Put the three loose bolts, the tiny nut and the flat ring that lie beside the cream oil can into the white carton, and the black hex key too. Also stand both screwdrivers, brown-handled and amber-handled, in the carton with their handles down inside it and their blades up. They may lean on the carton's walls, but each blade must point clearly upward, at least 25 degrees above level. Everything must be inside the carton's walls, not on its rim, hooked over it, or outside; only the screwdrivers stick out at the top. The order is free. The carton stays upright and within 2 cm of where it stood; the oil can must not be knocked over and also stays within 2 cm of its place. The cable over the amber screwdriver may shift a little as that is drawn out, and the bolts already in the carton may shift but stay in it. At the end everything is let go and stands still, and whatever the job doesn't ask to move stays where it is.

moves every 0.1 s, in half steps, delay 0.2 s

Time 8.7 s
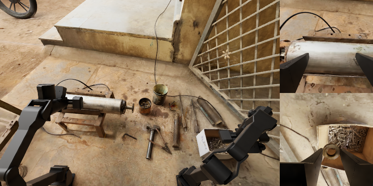C551 R627670307524597495403524505031 L410648359504566575600500495087

hold
R503508501
R506532504
R509560507
R509584507
R504600505
R498602501500498500500
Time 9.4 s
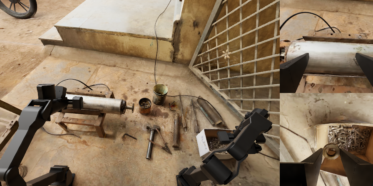C551 R628680308524597495403524505031 L410648359504566575600500495087

R492594496
R489576493
R492546494
R497520497
R500504500
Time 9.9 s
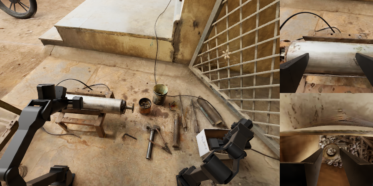C551 R626701307524597495403524504031 L410648359504566575600500495087

hold
hold
hold
R500500500500500500514
R500500500500500500512
R500500500500500500507
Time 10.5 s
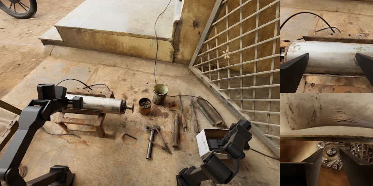C551 R626701307524597495403524504036 L410648359504566575600500495087

hold
hold
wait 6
R501486502
R506450506
R509408507
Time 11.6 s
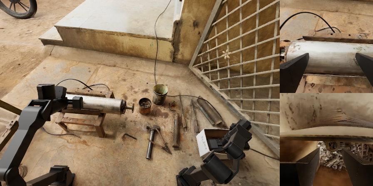C551 R627700307524597495403524504042 L410649359504566575600500495087

R506378504
R496372495
R487390492
R488428491
R492470496
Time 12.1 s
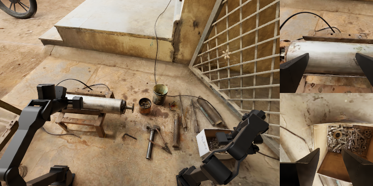C551 R627674308524597495403524504042 L410649359504566575600500495087

R497494499
hold
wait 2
R500502513500496500500
R501506551503490503500
R498514603508480506500
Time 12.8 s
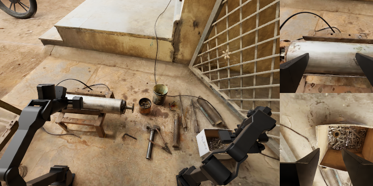C551 R626670308524597495403524503042 L410649359504566575600500495087

R484526650512472509500
R460538686513464512500
R431552710512460517500
R395566718511456519500
R360576709509456520500
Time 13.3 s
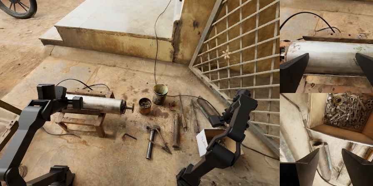C551 R619678346515599508404516479042 L410649359504566575600500495087

R336582684507458521500
R331582650505462520500
R339576613502468516500
R370560576500476513500
R417536542501486508500
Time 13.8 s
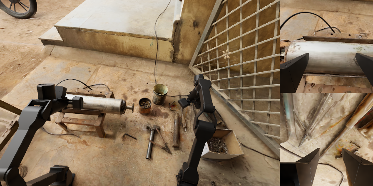C551 R580699388494599514415503448042 L410649359504566575600500495087

R467514516501494504500
R495504504
R500500500
hold
hold
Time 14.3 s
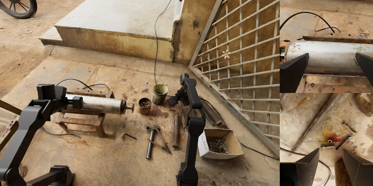C551 R570704393490598514418500443042 L410649359504566575600500495087

hold
R499512503500500500482
R495524504498500501482
R497530503498500501492
R496532501500500500508
R497522503
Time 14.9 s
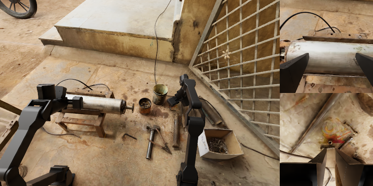C551 R569707393490599513418499442026 L410649359504566575600500495087

R497520503
R499520503
R498520501
R498514501
R501514502
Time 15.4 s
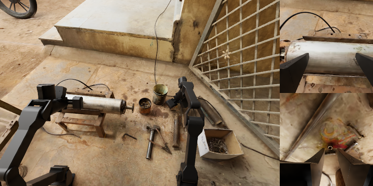C551 R569713393490598514418500442023 L410649359504566575600500495087

R499512503
R500510500
R498504501498500501484
R500502500498500501484
R500502500500500500494
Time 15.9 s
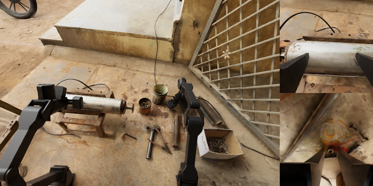C551 R569715394490598514418500442013 L410648359504566575600500495087

hold
hold
hold
R502488499
R501478497
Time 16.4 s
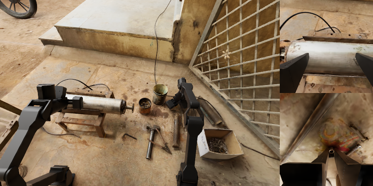C551 R569715394490598514418500442009 L410648359504566575600500495087

R503470497
R502466499
R501468497
R501468497
R499480498
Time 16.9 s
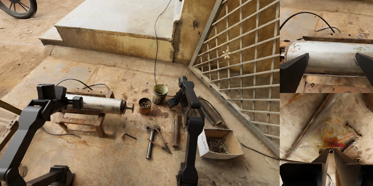C551 R569709393490599513418499443009 L410648359504566575600500495087

R500492500
R498498501
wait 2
R513494493499502498500
R553474477500508494500
R605452448500514489500
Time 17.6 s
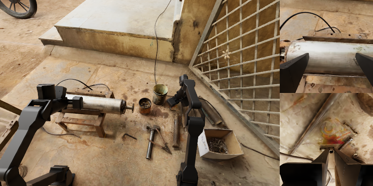C551 R570706393490599513418499443009 L410648359504566575600500495087

R648434415500520483500
R667424379498526477500
R667420343495530474500
R652422314492532473500
R629430297489532474500
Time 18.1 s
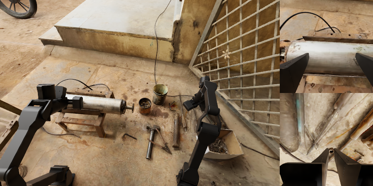C551 R604690369507599513410512459009 L410648359504566575600500495087

R596442294487530477500
R565456307487528481500
R536470334486524486500
R516480373488518490500
R505488424494510494500
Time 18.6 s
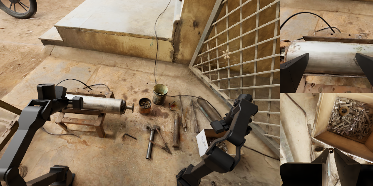C551 R627675321527596499406526480009 L410648359504566575600500495087

R502496470
R500498494
hold
hold
hold
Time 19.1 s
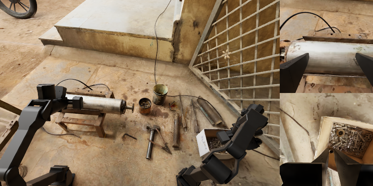C551 R628674312529595495406528483009 L410648359504566575600500495087

hold
R503512501
R506544506
R510582509
R506606506
R500610500
R494596496
R494564494
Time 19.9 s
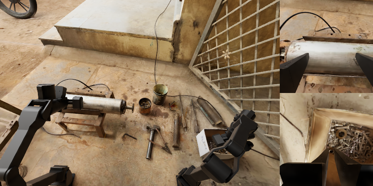C551 R629693313529595495406528483009 L410648359504566575600500495087

R497526497
R500506500
hold
hold
hold
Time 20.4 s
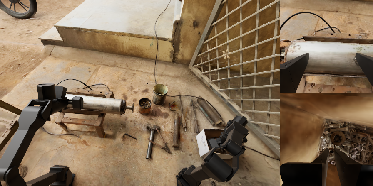C551 R628701312529595495406528483009 L410649359504566575600500495087

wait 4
R500500500500500500518
R500500500500500500518
R500498500499502498511
hold
hold
hold
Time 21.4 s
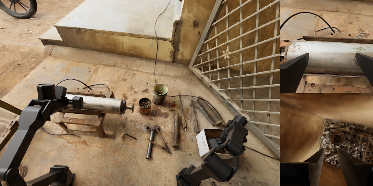C551 R628701312530595495406529483027 L410649359504566575600500495087

hold
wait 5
R503488501
R506452506
R512408509
R505380502
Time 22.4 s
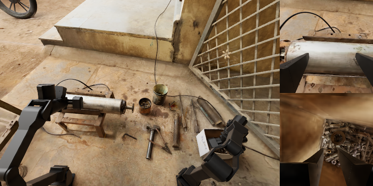C551 R628697313530595495406529483027 L410649359504566575600500495087

R496374495
R488390491
R490426491
R494468496
R499494498
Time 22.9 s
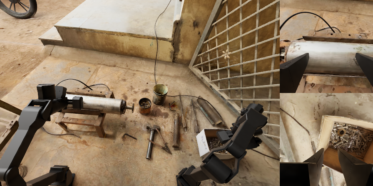C551 R628671312530595495406529483027 L410649359504566575600500495087

hold
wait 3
R499502515499492503500
R490510555499474509500
R474524607497448516500
R448540652497426522500
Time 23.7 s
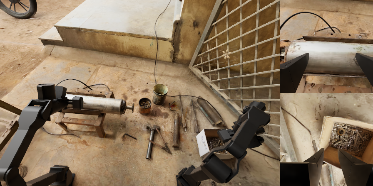C551 R628671316529596496406527477027 L410649359504566575600500495087

R420554679496410525500
R385570690495400527500
R352580685494394530500
R329586663496396529500
R320586632497406527500
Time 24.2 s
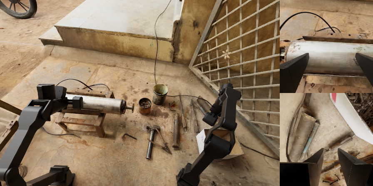C551 R604686358504600505446507416027 L410648359504566575600500495087

R331578597497418522500
R361562562498438518500
R414538533500462511500
R466516512499486504500
R494504502
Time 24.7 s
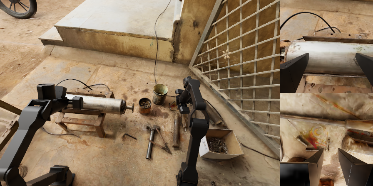C551 R567703380483599498506499400027 L410648359504566575600500495087

hold
hold
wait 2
R497512499496500495489
R496524499492498490489
R496530501489498487500
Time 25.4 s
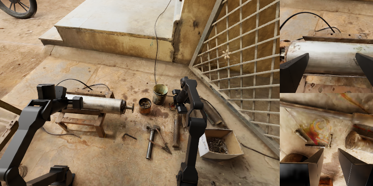C551 R566704380484599498507499400017 L410648359504566575600500495087

R494530500487500488500
R496516501493500492500
R497518499
R499522498
R500520500
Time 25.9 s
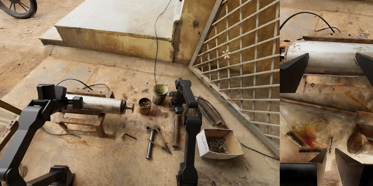C551 R565710380492599490508491401016 L410648359504566575600500495087

R500514500
R498512501
R497512499
R498508501
R500504500500500500484
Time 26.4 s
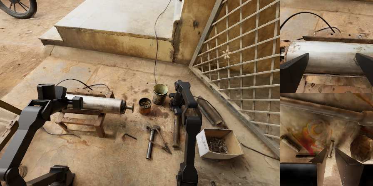C551 R565714380492599490508491401016 L410649359504566575600500495087

R499502498500500500484
R499502498500500500495
R497502499498500501495
R500500500500500500495
R501488502
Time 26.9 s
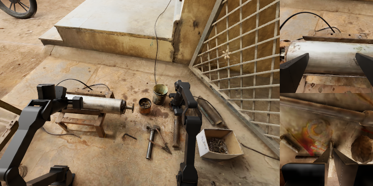C551 R565715380492599490508491401005 L410649359504566575600500495087

R503476501
R503468501
R502468499
R502470499
R501470502
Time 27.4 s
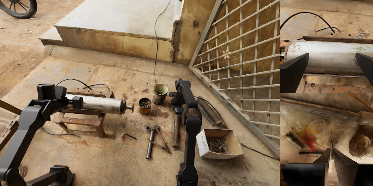C551 R565710380492599490508491401005 L410649359504566575600500495087

R501480502
R500494500
hold
hold
hold
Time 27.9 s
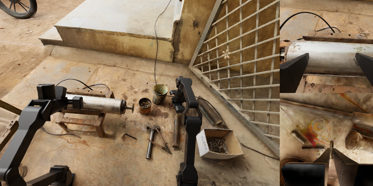C551 R565706380492599490508491401005 L410649359504566575600500495087

R515492495499506498495
R553474483502524495495
R605446460505550490495
R649424434508572487495
R672412400509588484495
R675408365510602480495
R662412334511608477495
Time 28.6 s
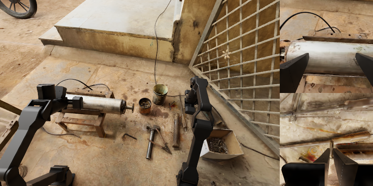C551 R592692368498600497463496407005 L410649359504566575600500495087

R634420312511610477495
R603434306512606479495
R568448316510596480495
R539464342508582482495
R519476381507562485495
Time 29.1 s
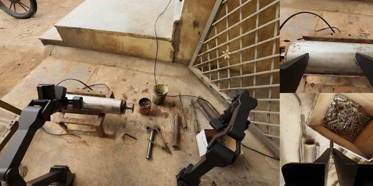C551 R624673324518598498405516474005 L410649359504566575600500495087

R508486427506538492495
R503494471503516497495
R501500496
hold
hold
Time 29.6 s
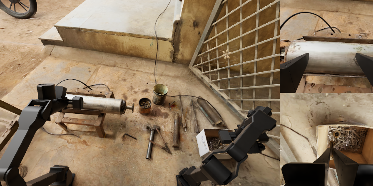C551 R626670307524597495403524503005 L410649359504566575600500495087

hold
R501506502
R506528504
R509560507
R511586507
R508598504
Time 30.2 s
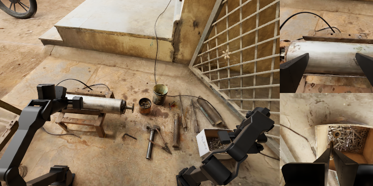C551 R627676308524597495403524503005 L410649359504566575600500495087

R500600500
R494594496
R492574496
R492546496
R497520497
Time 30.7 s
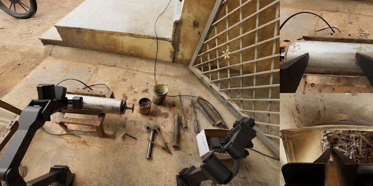C551 R627699307524597495403524503005 L410649359504566575600500495087

R500506500
hold
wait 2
R500500500500500500521
R498500501500500500521
R498500501500500500518
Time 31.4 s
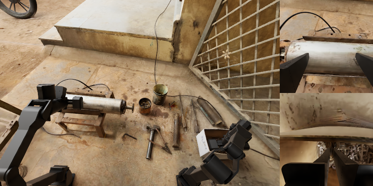C551 R626701307524597495403524503007 L410649359504566575600500495087

hold
hold
hold
hold
hold
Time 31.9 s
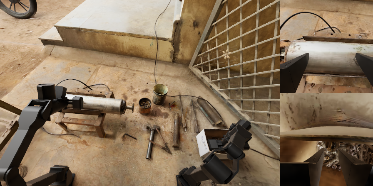C551 R626701307524597495403524503026 L410649359504566575600500495087

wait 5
R503492501
R506470504
R509440507
R506416506
R503402503
R497398499
R494406494
